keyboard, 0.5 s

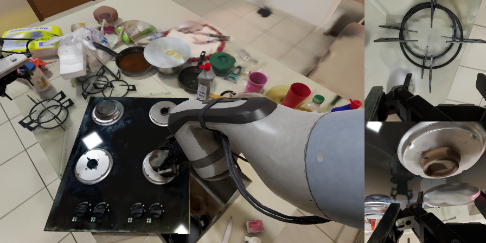R -80 637 257, -70 72 5, -14 -6 -99, 74. L -644 607 530, 0 100 -3, -55 -3 -84, 88. Camera 764, 0 84 54, 100 0 0

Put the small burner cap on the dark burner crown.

R> f1 w1 x10
